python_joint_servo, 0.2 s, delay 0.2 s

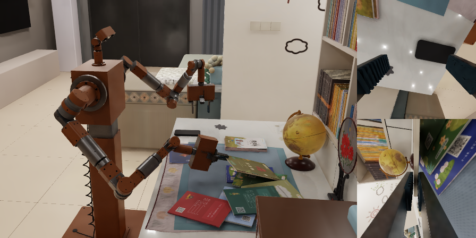R joints 138 -71 -140 -95 8 51 130, 621 -98 98, 88 35 -30, -28 -11 -95, 6. L joints -134 -68 115 -111 -51 136 29, 468 411 153, 1 0 -100, -97 -26 -1, 88. Torso joints 65. Base. Head 0 52. Camera 601 -1718 877, -12 93 -34, 99 12 0
right.servo_j([2.411, -1.246, -2.443, -1.664, 0.146, 0.885, 2.273])
right.gripper.move(0.006)
left.servo_j([-2.340, -1.193, 2.007, -1.942, -0.883, 2.377, 0.499])
left.gripper.move(0.088)
torso.move(0.065)
base.move(0.000, 0.000, 0.000)
head.move(0.001, 0.908)

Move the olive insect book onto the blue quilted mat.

right.servo_j([2.423, -1.246, -2.436, -1.680, 0.165, 0.913, 2.270])
right.gripper.move(0.000)
head.move(0.000, 0.905)
